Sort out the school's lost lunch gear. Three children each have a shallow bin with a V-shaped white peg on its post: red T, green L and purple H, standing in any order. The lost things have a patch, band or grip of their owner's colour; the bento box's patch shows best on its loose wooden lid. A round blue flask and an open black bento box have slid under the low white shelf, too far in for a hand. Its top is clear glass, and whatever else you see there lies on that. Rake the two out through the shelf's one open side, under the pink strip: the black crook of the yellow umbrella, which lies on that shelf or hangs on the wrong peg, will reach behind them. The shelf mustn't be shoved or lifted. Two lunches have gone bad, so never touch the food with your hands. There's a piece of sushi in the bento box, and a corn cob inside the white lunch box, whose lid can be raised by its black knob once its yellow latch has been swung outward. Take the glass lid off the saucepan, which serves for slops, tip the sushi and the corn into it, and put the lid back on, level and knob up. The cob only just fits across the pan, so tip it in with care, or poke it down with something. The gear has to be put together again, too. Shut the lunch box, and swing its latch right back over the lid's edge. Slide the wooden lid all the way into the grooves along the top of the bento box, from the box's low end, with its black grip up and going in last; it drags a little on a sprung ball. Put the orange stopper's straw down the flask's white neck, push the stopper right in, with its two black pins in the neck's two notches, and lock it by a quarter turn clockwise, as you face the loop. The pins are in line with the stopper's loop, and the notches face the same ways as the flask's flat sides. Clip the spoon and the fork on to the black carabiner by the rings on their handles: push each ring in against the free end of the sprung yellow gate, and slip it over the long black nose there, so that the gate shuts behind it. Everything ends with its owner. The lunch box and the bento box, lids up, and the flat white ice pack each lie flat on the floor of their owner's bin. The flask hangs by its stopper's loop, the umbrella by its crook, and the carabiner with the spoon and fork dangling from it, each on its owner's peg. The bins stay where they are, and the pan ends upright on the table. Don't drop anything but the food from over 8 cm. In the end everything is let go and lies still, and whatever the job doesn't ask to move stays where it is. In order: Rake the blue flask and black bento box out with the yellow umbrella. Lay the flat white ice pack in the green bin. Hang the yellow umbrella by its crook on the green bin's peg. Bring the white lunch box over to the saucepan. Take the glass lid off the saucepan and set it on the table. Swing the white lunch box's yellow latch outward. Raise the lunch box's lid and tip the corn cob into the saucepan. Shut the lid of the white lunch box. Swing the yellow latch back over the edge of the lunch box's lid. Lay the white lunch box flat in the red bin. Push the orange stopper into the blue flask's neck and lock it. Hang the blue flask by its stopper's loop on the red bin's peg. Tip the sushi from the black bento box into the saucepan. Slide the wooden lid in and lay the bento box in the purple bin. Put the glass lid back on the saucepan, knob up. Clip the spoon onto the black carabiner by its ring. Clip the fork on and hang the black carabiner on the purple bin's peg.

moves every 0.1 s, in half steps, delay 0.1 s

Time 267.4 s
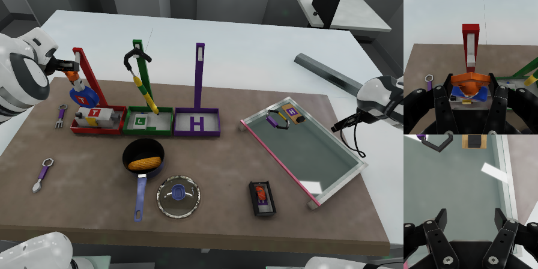C555 R645661374490597523592500539070e606567253 L388628409502571571600500497059e410569251

R500502504 L501502491
R501502504 L501504491
R501502504 L499506492
R501502504 L500506494
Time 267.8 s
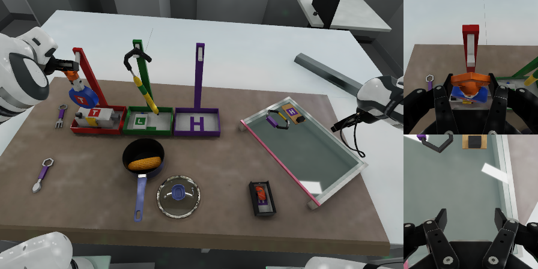C555 R645661374490597523592500539070e606567253 L388627408502570571600500497059e410569250

R501502504 L500504496
R501502504
R501502504
R501500504
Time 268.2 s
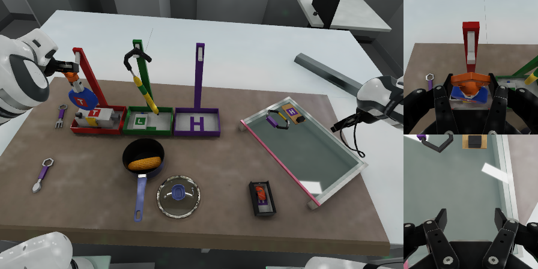C555 R645662374490597523592500539070e606567253 L388628408501571571600500498059e411569250

R501498504
R501498504
R501496504
R501498504
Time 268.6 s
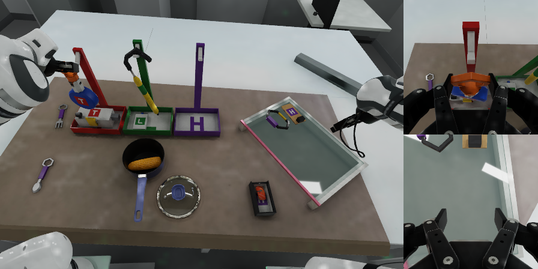C555 R645662374490597523592501539070e606567253 L388628408501571571600500498059e411569250

R501498504
hold
hold
hold
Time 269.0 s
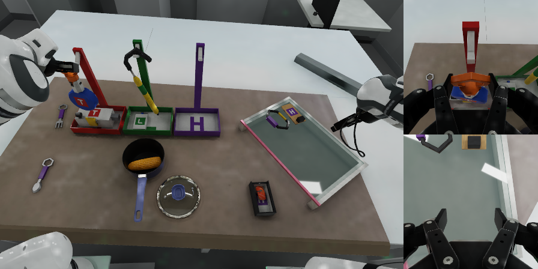C555 R646662375490597523592500539070e606567254 L388628408502571571600500498059e411569250

hold
hold
hold
hold
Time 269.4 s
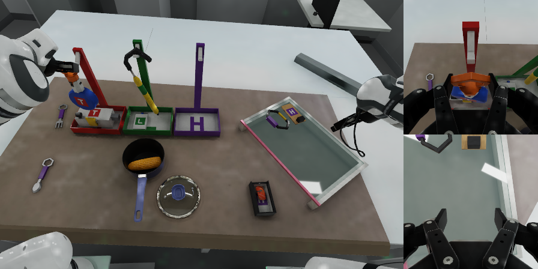C555 R646662375490597523592500539070e606567254 L388628408502571571600500498059e411569250

hold
hold
hold
hold
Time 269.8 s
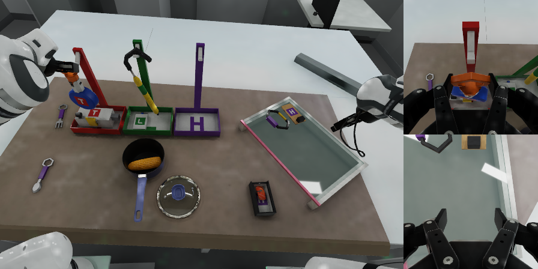C555 R646662375490597523592500539070e606567254 L388628408502571571600500498059e411569250

hold
hold
hold
hold
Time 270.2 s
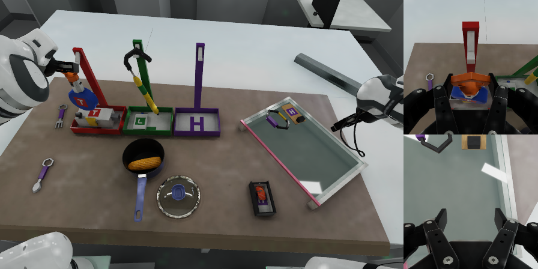C555 R646662375490597523592500539070e606567254 L388628408502571571600500498059e411569250

hold
hold
hold
hold
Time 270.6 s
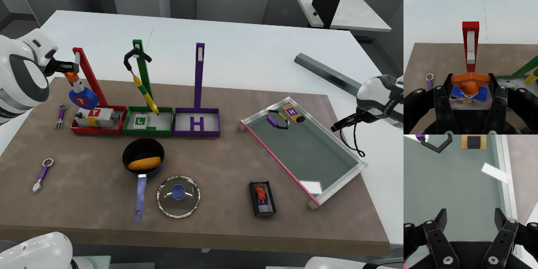C555 R646662375490597523592500539070e606567254 L388628408502571571600500498059e411569250

hold
hold
hold
hold
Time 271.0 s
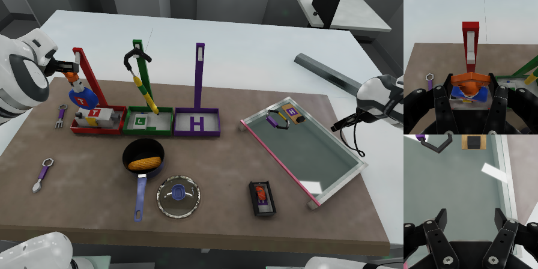C555 R646662375490597523592500539070e606567254 L388628408502571571600500498059e411569250

hold
hold
hold
hold
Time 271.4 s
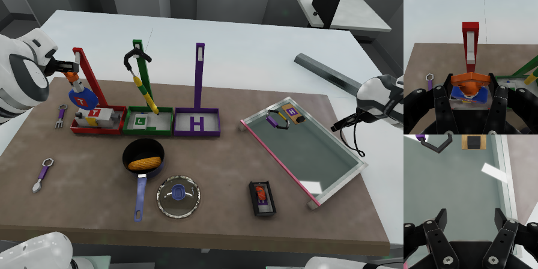C555 R646662375490597523592500539070e606567254 L388628408502571571600500497059e411569250

hold
hold
hold
hold
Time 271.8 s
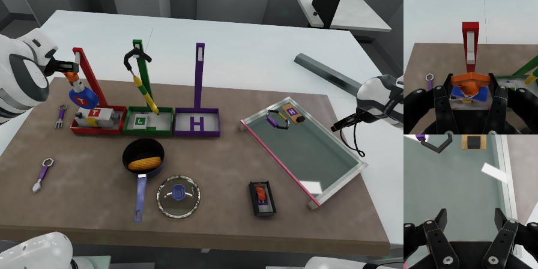C555 R646662375490597523592500539070e606567254 L388628408502571571600500497059e411569250

hold
hold
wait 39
R468500502503498503510
R439498503507494506510
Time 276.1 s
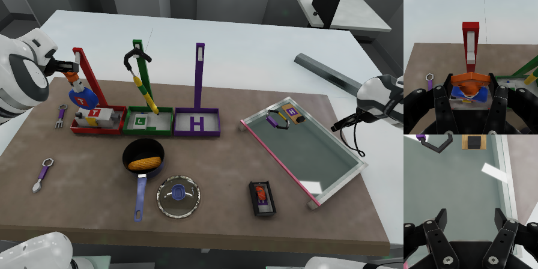C555 R645662375490597523592500539070e606567254 L388628408502571571600500498059e411569250

R411498503510490509510
R424500498507492508500
R421502495509492507500
R419502496512492508500
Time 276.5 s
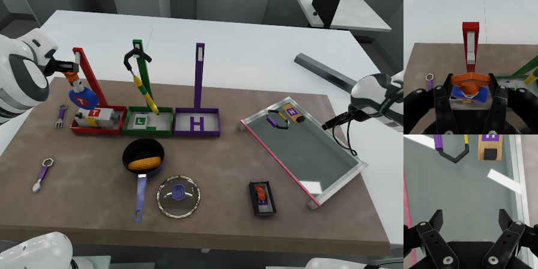C555 R635661376484595525590504543080e605567252 L388628408502571571600500498059e411569250

R409504498512490508500
R428504497511492506500
R426504497511492506500
R421504497511492506500
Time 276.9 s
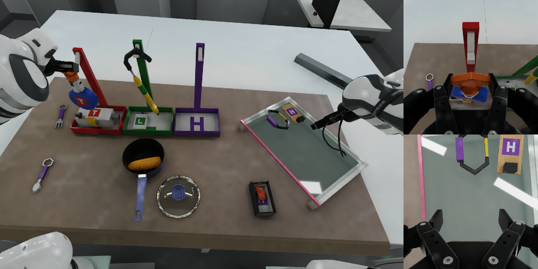C555 R623660377478593528587507548080e604566248 L388628408502571571600500498059e411569250

R409504500514492507500
R428504499511494506500
R426504497511492506500
R423504496511492506500
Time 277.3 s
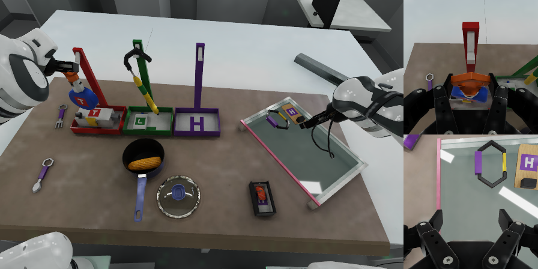C555 R611660377472591531585509553080e603566246 L388628408502571571600500498059e411569250

R411502499512492508500
R428504499511494506500
R426504497511494506500
R424504498511492506500
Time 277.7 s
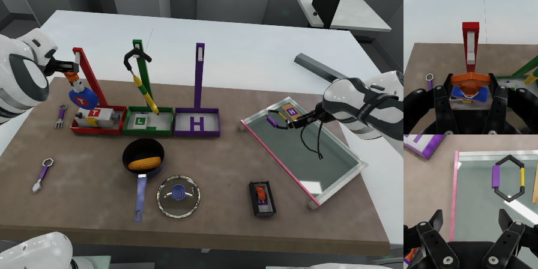C555 R599659378466588533581511557080e602566244 L388628408502571571600500498059e411569250

R413502498512492508500
R432504497511494506500
R430504498511494506500
R426504497511494506500
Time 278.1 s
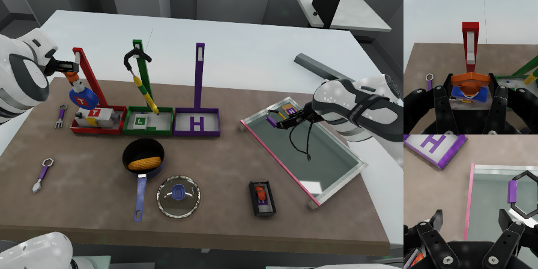C555 R587659378460585534578512562080e602566244 L388628408502571571600500498059e411569250

R413502498512492508500
R432504497510494504500
R429504496510494504500
R426504497511494506500
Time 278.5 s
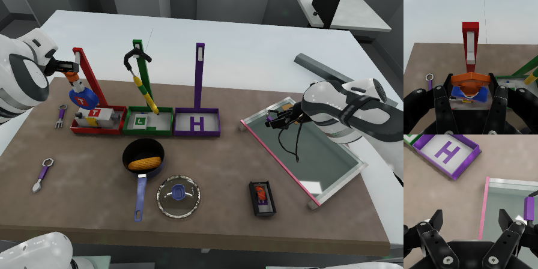C555 R575658378454581536574513566080e602566244 L388628408502571571600500498059e411569250

R414504500512492508500
R433506499509494505500
R432508502509494505500
R427510506509494507500
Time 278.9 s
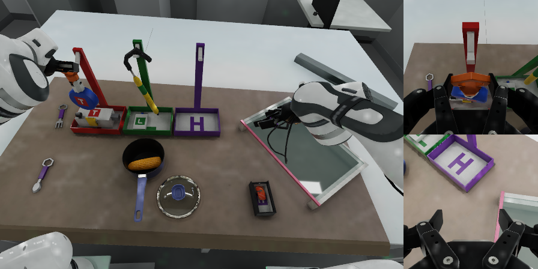C555 R563657378448577537570513570080e602566244 L388628408502571571600500498059e411569250

R415512508510492509500
R435518509508496503500
R432520512508496503500
R426518515509494505500
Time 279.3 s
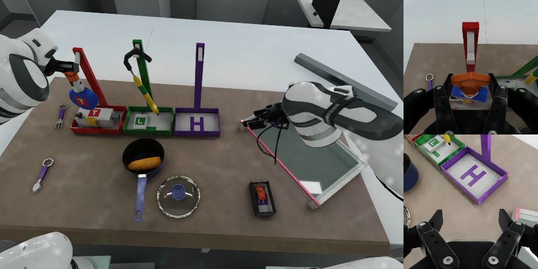C555 R551656377442572538566514574080e602566245 L388628408502571571600500497059e411569250

R413516515509492507500
R432514519506494504500
R427514523508496503500
R422512525509494505500
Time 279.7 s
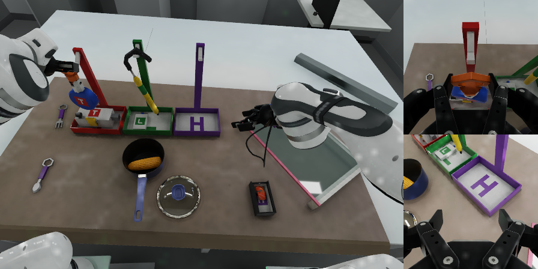C555 R540656377437568538561514578080e600566247 L388628408502571571600500497059e411569250

R409512526509494507500
R428516525508496503500
R424516526508496503500 L512500491
R420516526509494505500 L523500482
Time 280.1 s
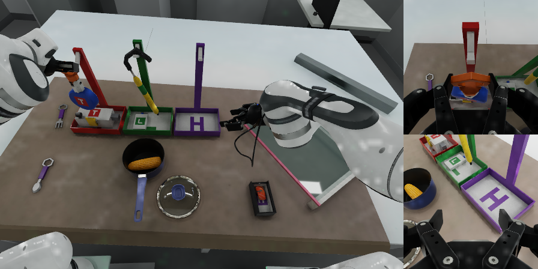C555 R529655377432563537557513581080e598566251 L388628408502571571600500497059e411569250

R408514524509492507500 L535500473
R428516525506496504500 L530500473
R423518524506496504500 L533500463
R418518526509496505500 L533500452
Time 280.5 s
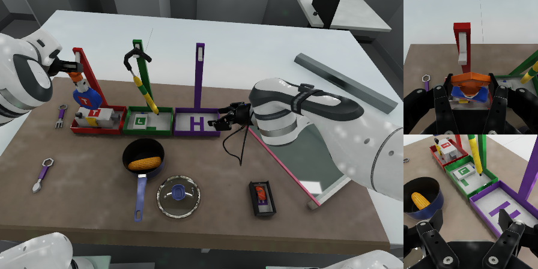C555 R517654377427558536552513584080e596567255 L392628408504571571600500495059e411569249

R406516525509494507500 L538502444500494500490
R425520523508496503500 L530502445500492500490
R423522524505496502500 L529504443500492500490
R419520524508496503500 L528504441500492500490
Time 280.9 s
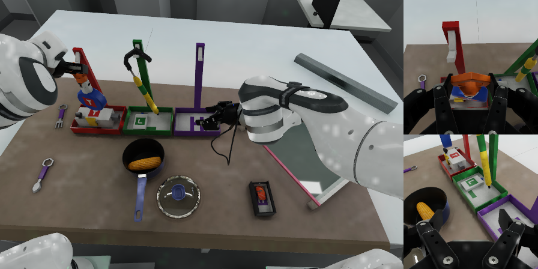C555 R505654378422552535547512587080e592568260 L397627405504570571600500494059e413570246

R406518525509494505500 L532506440500492500490
R425520522506496504500 L526506447500490500490
R421522523506496504500 L522506448498490501490
R416522523506494504500 L517506450498490501490
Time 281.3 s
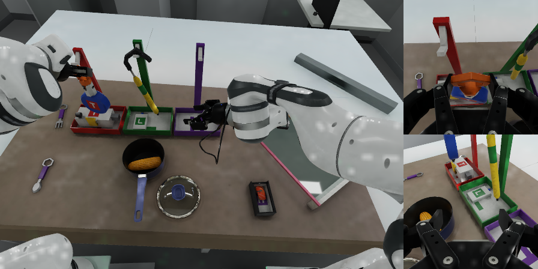C555 R494653379418547534543510590080e589570265 L402627402505570571600500494059e415571242

R406520523509492505500 L517506450498492501490
R422522520506494504500 L510508455498492501490
R418524520507494506500 L507508458498492501490
R413524520505494507500 L506508461498492501490
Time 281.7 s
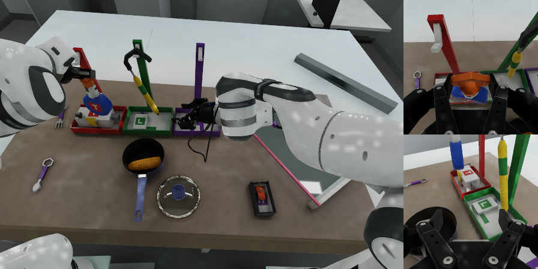C555 R482652379415542532538507592080e585572269 L405627400504570571600500494059e416571239

R402522520507492508500 L504508462498492501490
R419522519504494505500 L503508464498492501490
R415524519505494507500 L501508465498492501490
R411524520505494507500 L499508466497490499490
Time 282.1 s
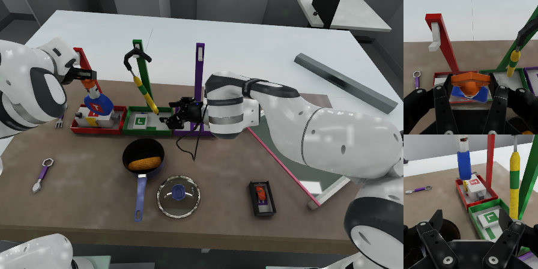C555 R471652380412537529533505594080e580575274 L406627399504570571600500494059e417572238

R402522518507492508500 L497508467497490499490
R419526517505494507500 L496508469500492500490
R415528519505494507500 L496508469500492500490
R411530520505494507500 L495506472500492500490
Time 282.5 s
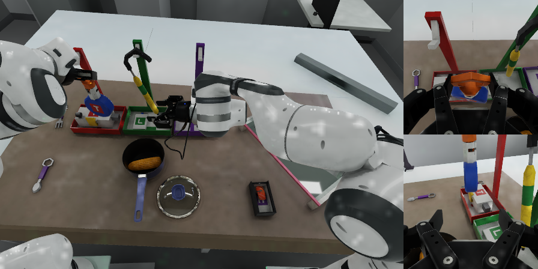C555 R459651380409532526529503596080e576579279 L406628398504570571600500495059e417572237

R400528520507494506500 L497500477
R391534524506494504500 L497498488
R388540528503496503500 L496496495
R404544530 L497498503
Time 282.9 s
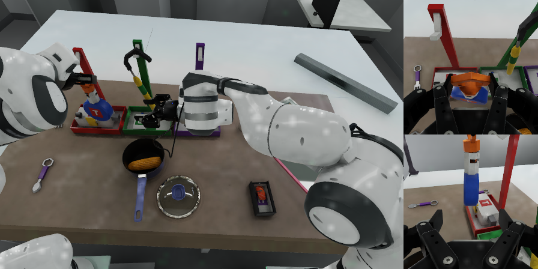C555 R446651381406526523524501597080e570584284 L406628394502570571600500498059e419573234

R415550534 L497500508
R425552534 L497502508
R434550533499504496500 L497500508
R447546528498504494500 L499500509
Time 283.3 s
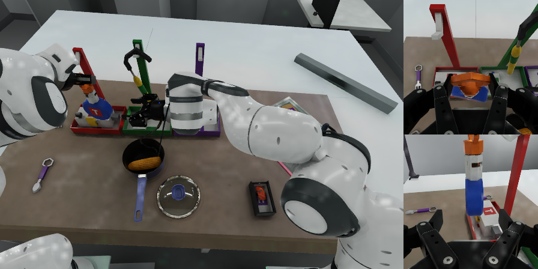C555 R435653383405524522522500597080e563591289 L406628394501570571600500498059e420574233

R454546525498504494500 L501500508
R459544521497504493500 L503500507
R464542519497504493500 L504500509
R467542515497502493500 L503500507
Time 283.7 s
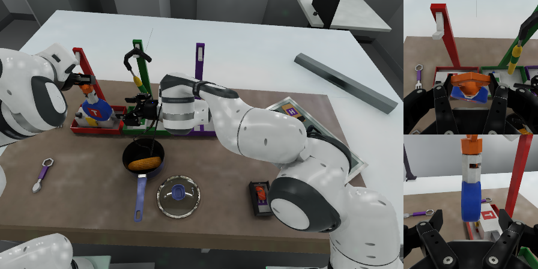C555 R429654385405523523523500597080e559596292 L406628394501570571600500499059e420574233

R471542514496502491500 L501500508
R477542512496502491500 L501498508
R477542513496502491500 L501498508
R475542512496502491500 L500498506
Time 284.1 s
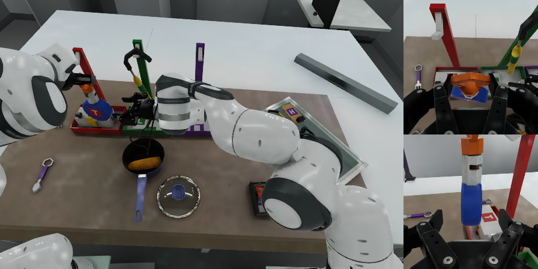C555 R426655386405522523523499597080e557599292 L406628394501570571600500498059e420574234

R478542511496502491500
R483542511496504491500
R488542509496504491500
R490540508496502491500
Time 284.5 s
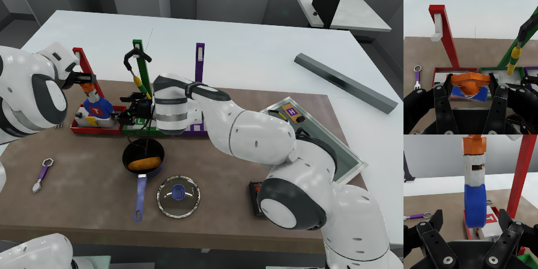C555 R424655387405522523523499597080e556601293 L406628395502570571600499498059e419573235

R492538507496502491500
R494538507496502491500
R493534505497502493500
R493524503
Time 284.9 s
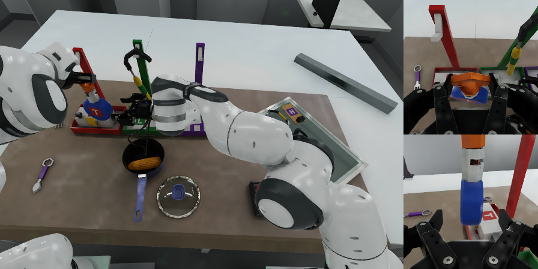C555 R424658387406525523524500597080e555602293 L406628395502570571600499498059e419573235

R496512501
hold
R503496501
R504494500
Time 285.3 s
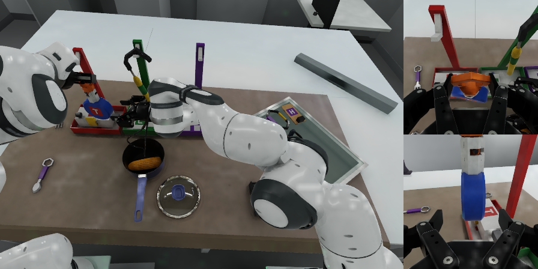C555 R423661388406526523524500597080e554604294 L406628395502570571600500498059e419573235

R504496499
R504498499
R504500499
R504500499
